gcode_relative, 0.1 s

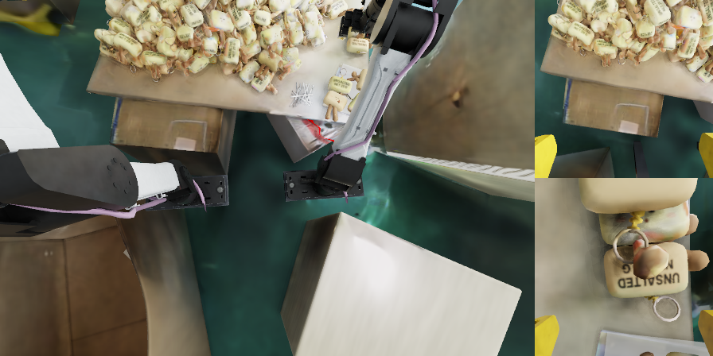R 483 -367 74, 21 -8 -97, -23 -97 3, 94. L 279 233 439, 45 2 -89, 2 -100 -1, 94. Camera -65 -4 736, 15 -4 -99, -7 -100 3

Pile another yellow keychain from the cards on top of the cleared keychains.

T1 G91 G1 X-12.4 Y4.7 Z1.3 A0.7 B1.3 C-0.5 S94.2
T2 G91 G1 X0.0 Y0.0 Z0.0 A0.0 B0.0 C0.0 S94.4
